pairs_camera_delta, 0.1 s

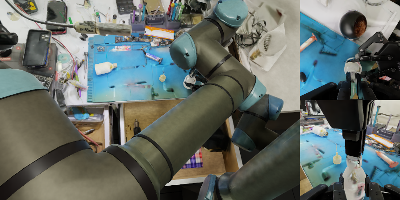R 166 -77 815, -75 -35 56, 58 -76 29, 36. L 163 -103 750, -6 33 94, 56 79 -24, 11. Camera 776, 6 -32 -94

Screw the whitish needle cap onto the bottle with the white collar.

R: position x=+0 y=+0 z=+0 rotation rx=+0.1 ry=+0.1 rz=+0.0 grip=-36 | L: position x=+1 y=-1 z=-4 rotation rx=-0.1 ry=+0.2 rz=+0.1 grip=-11
